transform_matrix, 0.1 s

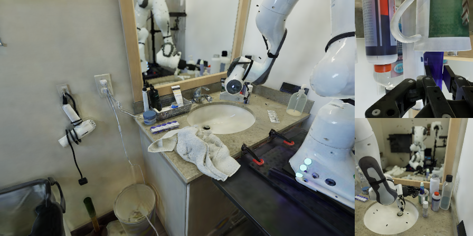R 616 -258 141, 65 -73 -22, 75 66 3, 22. Camera -104 622 498, 72 -46 -51, -54 -84 0
matrix: -0.119 0.749 0.652 0.616 0.185 0.662 -0.726 -0.258 -0.975 0.034 -0.217 0.141; gripper: 0.022

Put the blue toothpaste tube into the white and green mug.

matrix: -0.098 0.754 0.650 0.622 0.207 0.654 -0.728 -0.259 -0.973 0.063 -0.220 0.129; gripper: 0.000
